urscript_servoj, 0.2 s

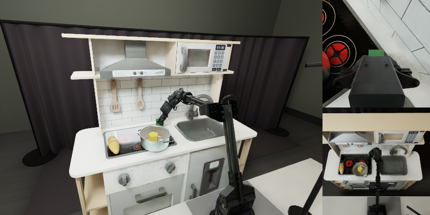R joints -4 26 -19 26 69 -62, 442 30 94, 29 41 -87, 78 -62 -3, 26. Camera -194 329 443, 84 -39 -37, -41 -91 3
servoj([-0.0766, 0.4457, -0.3273, 0.4536, 1.2088, -1.0863])
rq_move(123)

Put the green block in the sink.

servoj([-0.1223, 0.3989, -0.3642, 0.4478, 1.2839, -1.0860])
rq_move(255)
